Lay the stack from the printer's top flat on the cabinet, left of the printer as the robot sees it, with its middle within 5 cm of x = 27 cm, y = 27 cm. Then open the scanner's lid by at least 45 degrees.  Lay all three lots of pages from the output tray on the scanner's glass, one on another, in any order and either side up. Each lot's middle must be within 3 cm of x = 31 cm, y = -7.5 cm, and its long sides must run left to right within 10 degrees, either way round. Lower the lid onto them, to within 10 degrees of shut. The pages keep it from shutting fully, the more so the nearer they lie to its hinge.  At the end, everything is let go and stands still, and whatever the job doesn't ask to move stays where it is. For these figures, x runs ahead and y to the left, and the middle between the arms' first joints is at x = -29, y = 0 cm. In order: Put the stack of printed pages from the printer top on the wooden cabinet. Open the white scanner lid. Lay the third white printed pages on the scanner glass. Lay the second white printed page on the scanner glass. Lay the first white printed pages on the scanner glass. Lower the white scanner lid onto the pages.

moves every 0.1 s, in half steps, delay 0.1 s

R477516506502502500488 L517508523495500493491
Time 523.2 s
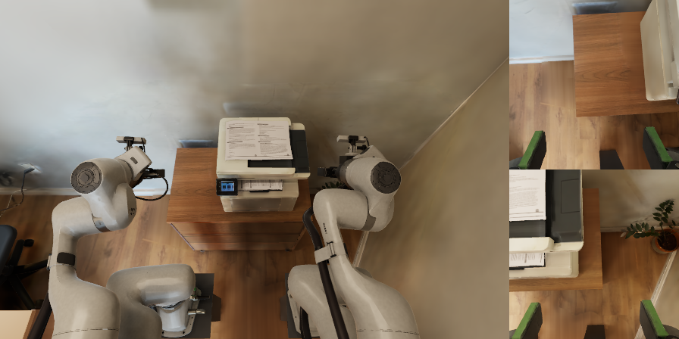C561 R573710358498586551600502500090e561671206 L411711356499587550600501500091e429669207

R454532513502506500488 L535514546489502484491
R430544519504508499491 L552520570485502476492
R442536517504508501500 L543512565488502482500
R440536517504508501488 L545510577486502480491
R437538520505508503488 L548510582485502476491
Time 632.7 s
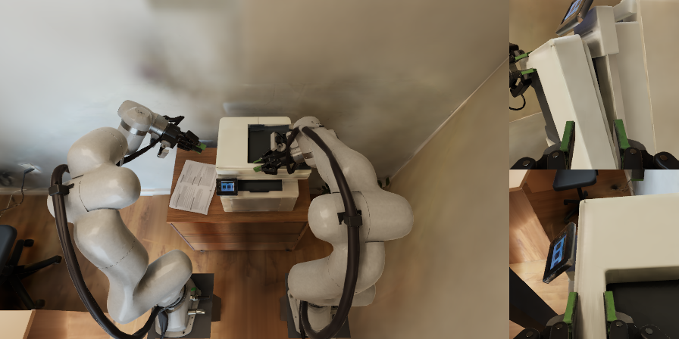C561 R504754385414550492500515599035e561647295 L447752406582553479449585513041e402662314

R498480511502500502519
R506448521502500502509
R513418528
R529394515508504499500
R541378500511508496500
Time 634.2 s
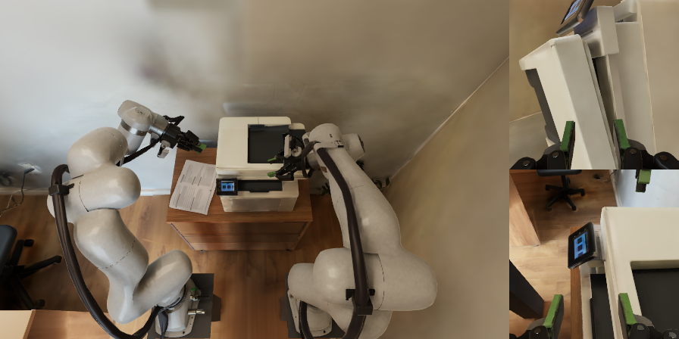C561 R516733374418558505506500600055e560643263 L447752406582553479449585513041e402662314

R497484525
R499494516
R501500506
hold
hold
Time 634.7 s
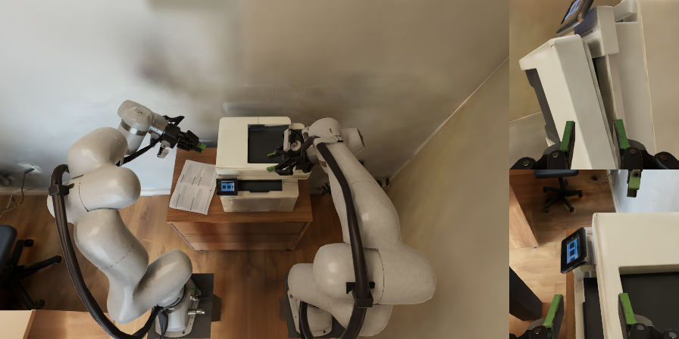C561 R516732378418557506507500600055e560643265 L447752406582553479449585513041e402662314

R499498494
R499496494
R499496494
R499496494
R499496494
R499496496
R501496496
R501496496
hold
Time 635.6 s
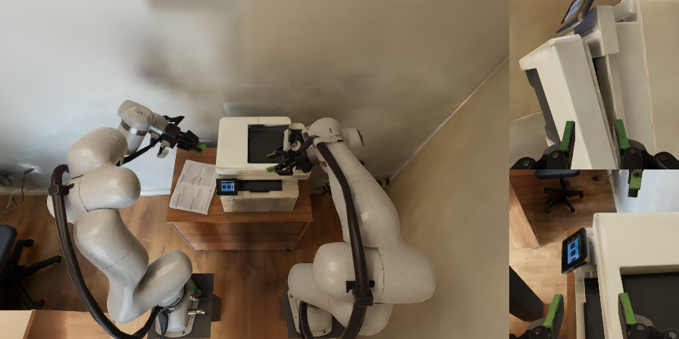C561 R516731377418557505506500600055e560643265 L447752406582553479449585513041e402662314

hold
hold
R502504498
R502504498
R502504498
R502504498
R502504498
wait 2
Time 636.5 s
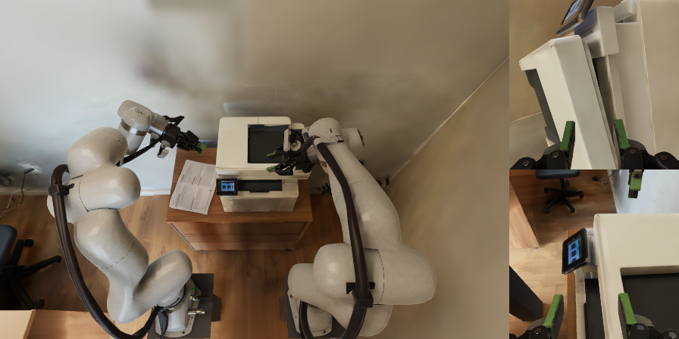C561 R516731377418557505506500600055e560643265 L447752406582553479449585513041e402662314

hold
hold
hold
hold
hold
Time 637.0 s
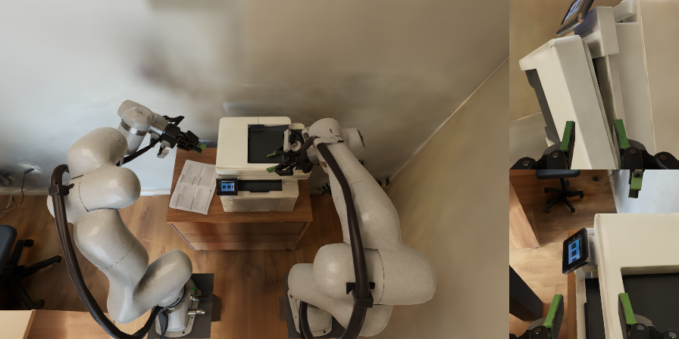C561 R516731377418557505506500600055e560643265 L447752406582553479449585513041e402662314

hold
hold
hold
hold
hold
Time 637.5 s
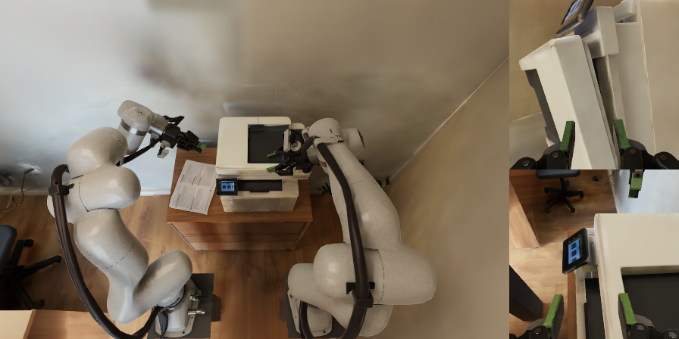C561 R516731377418557505506500600055e560643265 L447752406582553479449585513041e402662314

done
